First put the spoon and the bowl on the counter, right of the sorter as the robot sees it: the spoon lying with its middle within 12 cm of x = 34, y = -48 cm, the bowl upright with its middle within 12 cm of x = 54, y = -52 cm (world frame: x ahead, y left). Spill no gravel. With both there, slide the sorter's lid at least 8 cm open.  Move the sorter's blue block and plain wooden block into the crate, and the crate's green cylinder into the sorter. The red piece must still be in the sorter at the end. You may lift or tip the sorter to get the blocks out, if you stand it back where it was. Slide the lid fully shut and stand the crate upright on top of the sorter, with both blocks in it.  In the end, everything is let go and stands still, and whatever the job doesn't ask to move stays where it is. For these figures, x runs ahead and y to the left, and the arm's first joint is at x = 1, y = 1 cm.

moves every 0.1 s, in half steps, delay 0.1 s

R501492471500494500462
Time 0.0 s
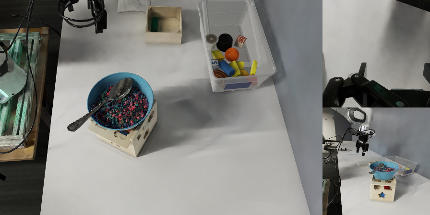C562 R446669412480598504468490594088e343574401

R502482443497490499462
R503474417497484499465
R502466400497482499474
R500460394496480500484
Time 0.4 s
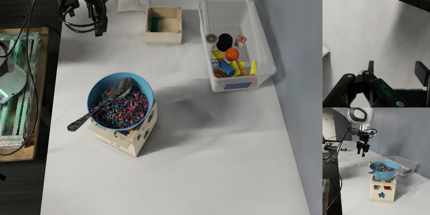C562 R447669405481598503464490593062e343574400

R497464424496486500493
R495464424496486500500
R494466422496484500500
R494464407496480500500
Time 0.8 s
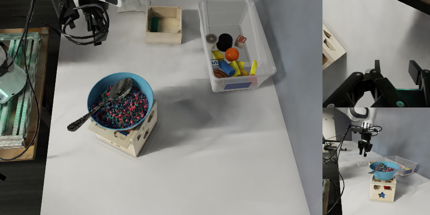C562 R448665392482598499456493590049e343574399

R493468425498484501500
R492470423498484501500
R494470418496484502500
R495468405496482502500
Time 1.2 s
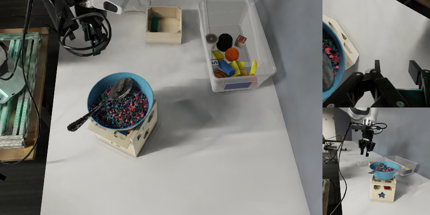C562 R448663382483598497451494587049e343574398

R496474426496486502500
R497476424496486502500
R498478416496484502500
R500478405494480502500
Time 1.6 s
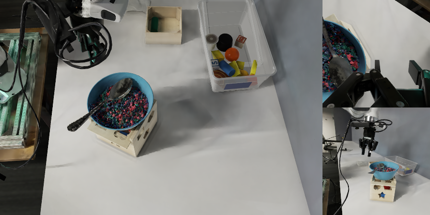C562 R448660371484599495445495583049e343574398

R501482424496486502500
R504482420496486502500
R506482415496484502500
R508480399496480500500
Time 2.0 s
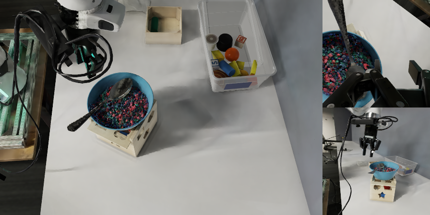C562 R448658360485599493439496579049e343574397

R508484419496484500500
R510486418496486500500
R511486422496486500500
R513486421496484500500
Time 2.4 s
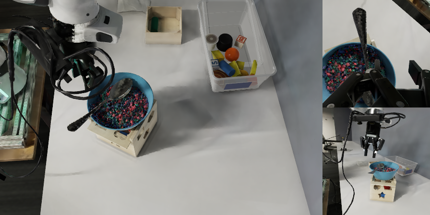C562 R447656349485598491434497575049e345574396

R513486426496486500500
R513488436496488500500
R512490445496490500500
R511490452496492500500
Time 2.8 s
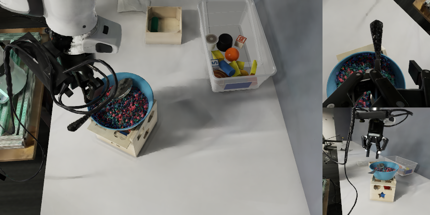C562 R448655341486598489430498571049e348574395

R509490458496492500500
R507490460496492500500
R508492462495494498500
R508492462495494498500
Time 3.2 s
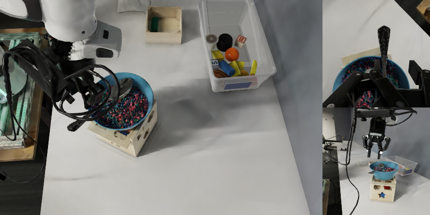C562 R448654336486598488427498569049e349574395

R508492462497494499500
R506492467497494499500
R506492474
R507494480
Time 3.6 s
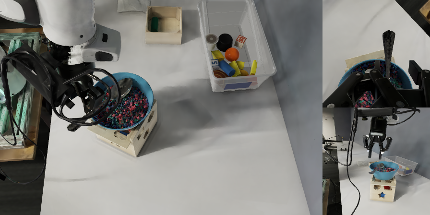C562 R449654334487598487426499568049e350574394

R507494484
R507494484
R505496485
R504496488
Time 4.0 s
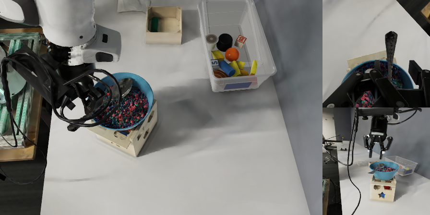C562 R449654333487598487426499567049e350574394

R501498493
hold
hold
hold
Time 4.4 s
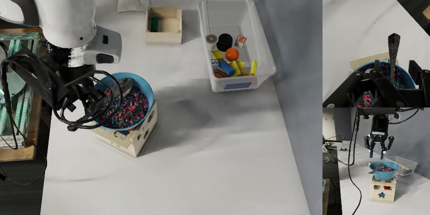C562 R450653331487598486425500567049e351574394

hold
R494522502
R488544503
R488544503
R484552502
R484550502
R484548504
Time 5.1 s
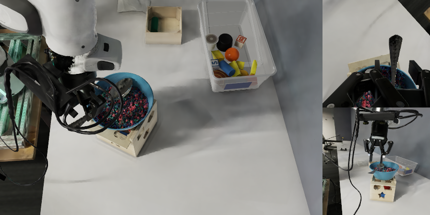C562 R449660330487598486425500566049e351574394

R484544504
R487534505
R489528505
R492526506
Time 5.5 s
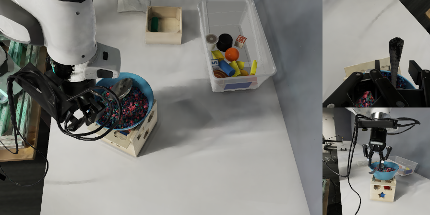C562 R447664330487598486425499566049e352574394

R493526505
R493526503
R491526504
R491522504
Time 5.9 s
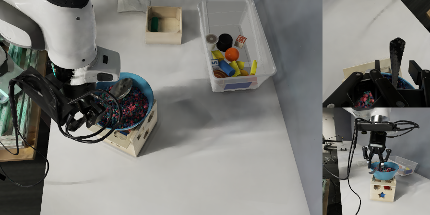C562 R447667330487598486425500566049e352574394

R492518506
R493512505
R493510505
R493508505
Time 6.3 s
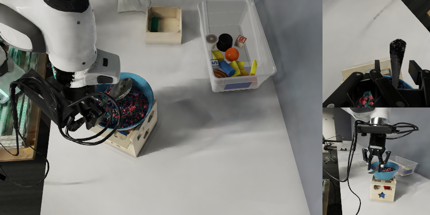C562 R447669330487598486425500566049e352574394

R493508505
R494506507
R496502506
R498500505
R497496503
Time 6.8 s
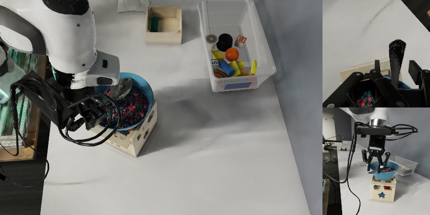C562 R446670330487598486425499566049e352574394

R497496503
R499496503
R499496503
hold
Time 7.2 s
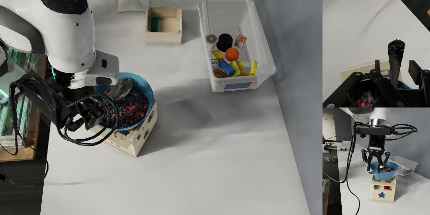C562 R446670330487598486426500567049e351574394

hold
hold
hold
hold
R501500502500500500460
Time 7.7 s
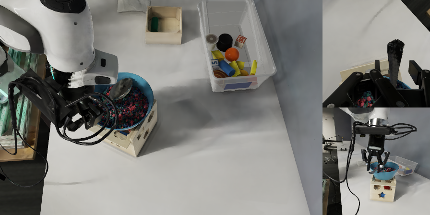C562 R446669330488598486425500567049e351574394

R501500502500500500460
R501500502500500500460
R501500502500500500462
R501500502500500500472
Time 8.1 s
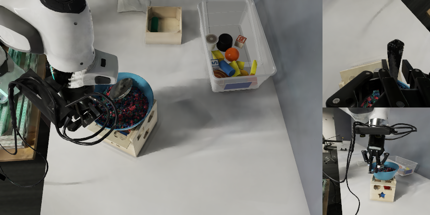C562 R446669330488598486426500567025e351574394

R501500502500500500480
R501500502500500500480
R501500502500500500480
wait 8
R499472498
R498444496
R493416466500504500490
R483398438502508499490
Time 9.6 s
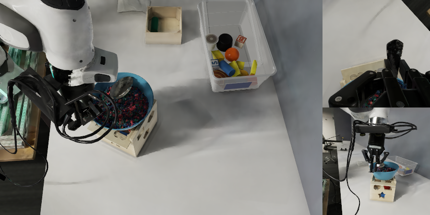C562 R446665330489598486426501567020e350574394

R477414412504510498490
R473440397506512500490
R472466395507510501490
R477484397509510501490
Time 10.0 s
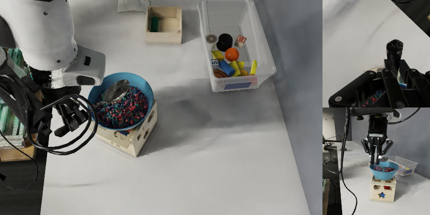C562 R443655319491599486430504571020e349574393

R484494398510510503490
R489496399509510501490
R489502394509510501490
R490504392506510500490
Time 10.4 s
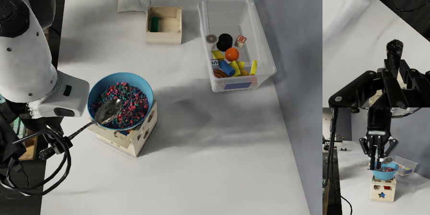C562 R438654306492599489435503576020e353574391

R492508391506508500490
R497528398506510498490
R502548404505512496490
R503562412505512496490
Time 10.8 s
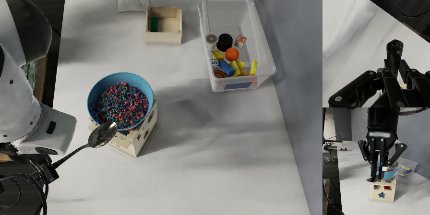C562 R435656293493599492441502581020e361575389

R505578433506510498490
R507586449504510498490
R510592461503508497490
R510598472502508495490
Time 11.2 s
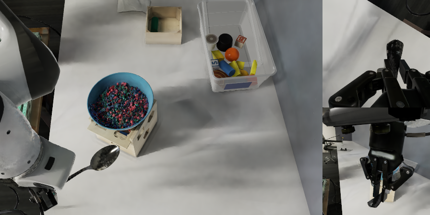C562 R434667286494600495447501585020e369577386

R506602478504508494490
R503602481504508494490
R502602484504510494490
R504602483504510494490
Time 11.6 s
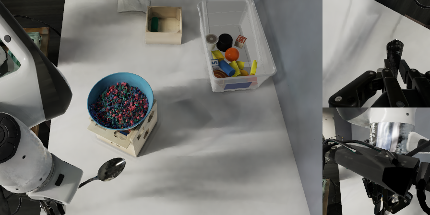C562 R435683285495600497453500588020e377579383

R504602483504508494490
R504604483504508494490
R504604483501506493490
R504594483502506495490
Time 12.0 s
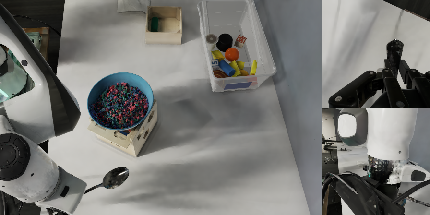C562 R435696285497600499458500591020e382582382

R504586483
R506574482
R505564481
R505554481500498496490
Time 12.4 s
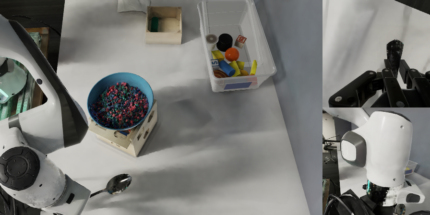C562 R435708285498600500461499592020e388585379

R504538483
R502532484
R502528484
R503528486
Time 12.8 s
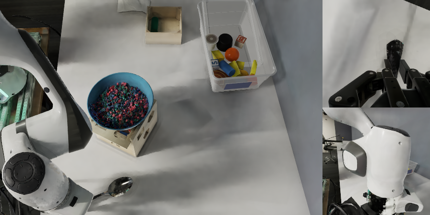C562 R435713285498600500462499592020e391587378

R503530486
R503532486
R502532484
R502528484
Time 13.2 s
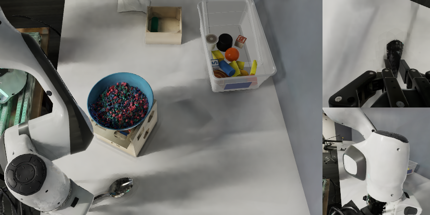C562 R435716285498600500462499592020e392588377

R502522484
R502516484
R503512486
R503510486
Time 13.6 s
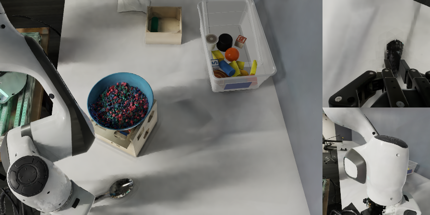C562 R435717285498600500462499592020e393589376

R501508487
R502506488
R504502490
R506502493
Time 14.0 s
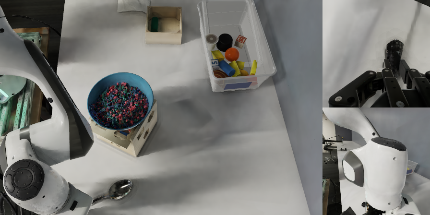C562 R435719284500600500460500592020e393590375

R504500498500500500520
R503500501500502500520
R499500503500502500520
R499500503500502500513
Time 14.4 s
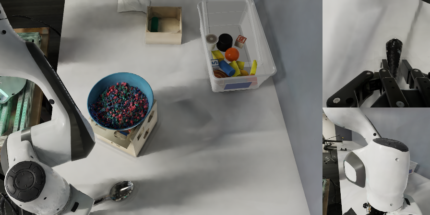C562 R435719283500600500460500592031e394590375

hold
hold
hold
hold
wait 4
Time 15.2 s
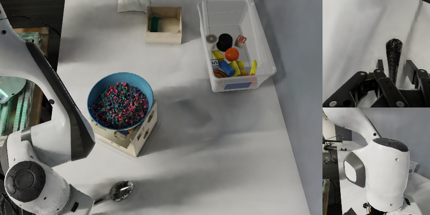C562 R435719283500600500461500592040e394590375

hold
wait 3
R500470504
R500440506
R506400526496500500490
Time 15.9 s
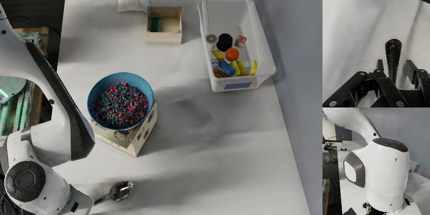C562 R436718283500600500461500592040e393589376

R510366546493500499490
R513350573491500495492
R510348593493500492500
R506354604493500492500
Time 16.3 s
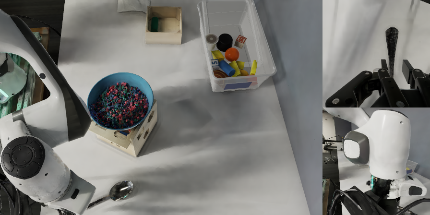C562 R440699287501600492462508592030e382582382

R503358607493502492500
R500362606493502492500
R501364603491502493500
R504370609489502494500
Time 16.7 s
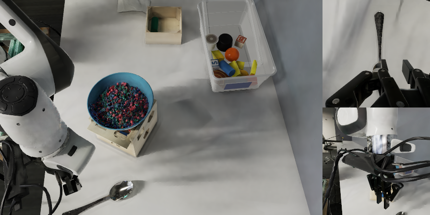C562 R443682298504599487463514592030e364575389

R508378614487502495500
R507406612487502495500
R505430606488502496500
R500450600488502498500
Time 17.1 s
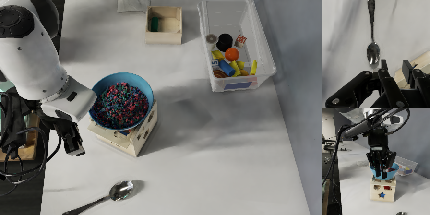C562 R448665313508598480465521591030e347574394

R491470567492502501500
R492482566492502501500
R496488569492502501500
R501492582489502500500
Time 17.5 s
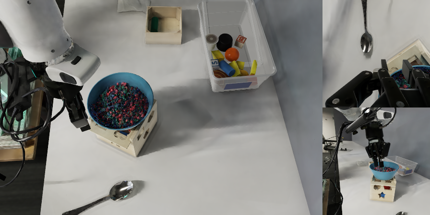C562 R451661325510597477466526591030e340574397

R498492564490502502500
R499492565489502500500
R500492569489502500500
R504492578487502501500
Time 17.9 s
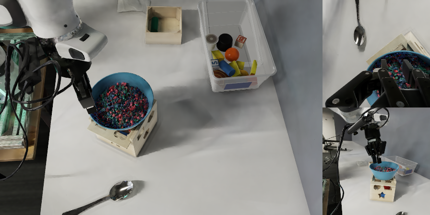C562 R453661336511596473467529590030e337575399

R501492560489502500500
R502492562489502500500
R502492564489502500500
R505492576487502499500
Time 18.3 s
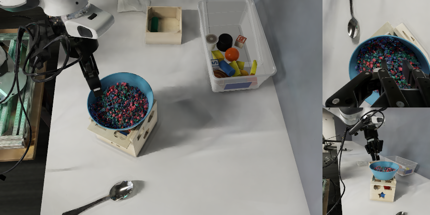C562 R456661348513594470468533589030e335575401

R499492556489502500500
R499492556487502501500
R499492550488502503500
R499492550488504503500
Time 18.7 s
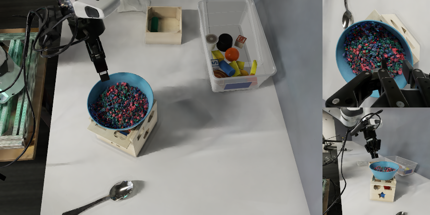C562 R459661359514593466469536588030e334575402

R499494546490502502500
R497494536490502502500
R493502520490502502500
R491506510490504502500
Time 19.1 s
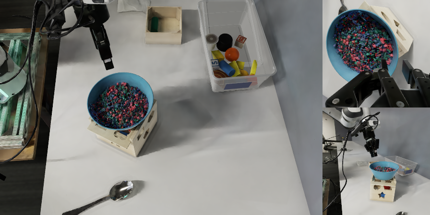C562 R462661368515592464470539587030e335575404

R490510502491504504500
R492512501492502501500
R496512500492502501500
R498514501492500501500
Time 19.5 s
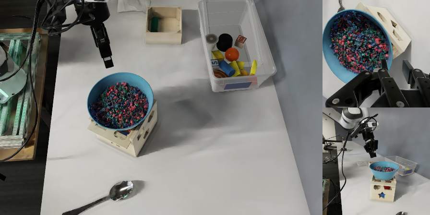C562 R460663369514591462471541587030e335575404

R502512499492500501500
R503508497494500500500
R504504494494500500500
R506500493
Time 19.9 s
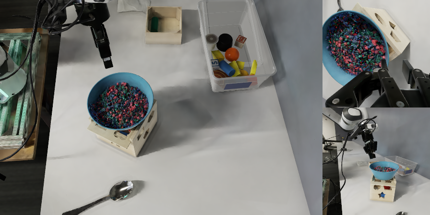C562 R460665370514591461471542586030e335575404

R506500493
R506500493
R505500491
R504500494
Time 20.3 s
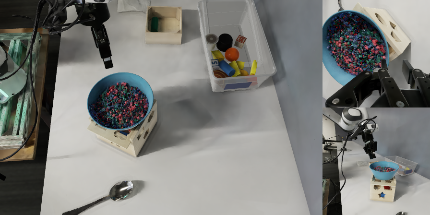C562 R460665370514590460471543586030e335575404

R503498497
hold
hold
hold
